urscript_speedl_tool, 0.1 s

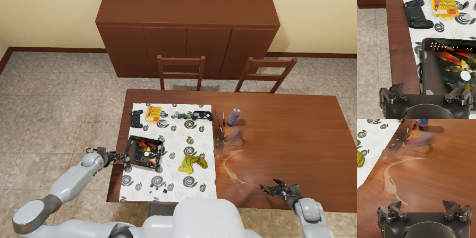R 504 1182 216, -17 83 52, 95 0 30, 89. L -366 1264 413, 24 85 48, 96 -15 -22, 89. Camera 1347, 0 89 47, 100 0 0

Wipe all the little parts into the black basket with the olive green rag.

speedl(in_tool([0.000, 0.000, 0.000, 0.00, 0.00, 0.00]), a=5) # right
rq_move(0) # right
speedl(in_tool([0.042, 0.005, 0.037, 0.03, -0.06, 0.01]), a=5) # left
rq_move(0) # left
